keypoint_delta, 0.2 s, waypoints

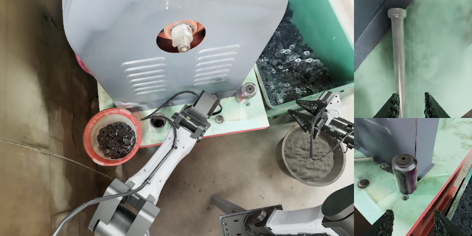R 359 653 202, -68 41 62, 68 1 74, 39. L 52 759 192, 6 94 35, 77 17 -61, 26. Camera 801, 0 97 25, 100 0 0

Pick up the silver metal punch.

R500500501503502502496502496 L500502507493499511500498505
